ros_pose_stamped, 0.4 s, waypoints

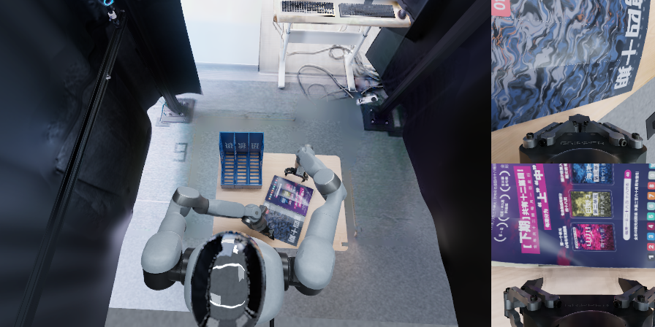R 497 -312 10, -14 4 -99, 32 95 0, 102. L 128 -187 16, -34 -48 -81, -26 -78 57, 0. Camera 44 -26 1456, 35 2 -94, 5 -100 0
right_pose: {position: {x: 0.4969, y: -0.3122, z: 0.0103}, orientation: {x: -0.160, y: -0.984, z: -0.010, w: 0.075}}
right_gripper: {position: 0.1018}
left_pose: {position: {x: 0.1280, y: -0.1868, z: 0.0155}, orientation: {x: 0.934, y: -0.176, z: -0.131, w: 0.281}}
left_gripper: {position: 0.0000}

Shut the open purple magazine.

right_pose: {position: {x: 0.4968, y: -0.3107, z: 0.0064}, orientation: {x: -0.159, y: -0.984, z: -0.011, w: 0.076}}
left_pose: {position: {x: 0.1288, y: -0.1887, z: 0.0110}, orientation: {x: 0.934, y: -0.177, z: -0.130, w: 0.281}}
